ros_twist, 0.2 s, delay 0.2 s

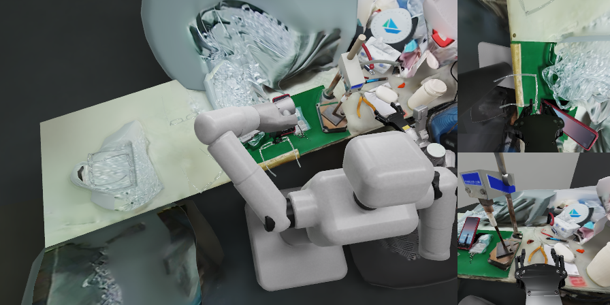R 358 -345 140, 93 24 -29, 25 -97 2, 70. L 335 121 96, -4 -1 -100, 97 23 -4, 23. Camera -80 381 1333, 30 -5 -95, -18 -98 0

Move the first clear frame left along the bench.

right_twist: {linear: {x: 0.000, y: 0.000, z: 0.000}, angular: {x: 0.00, y: 0.00, z: 0.00}}
right_gripper: {position: 0.070}
left_twist: {linear: {x: 0.000, y: -0.002, z: 0.025}, angular: {x: 0.00, y: 0.00, z: 0.00}}
left_gripper: {position: 0.024}
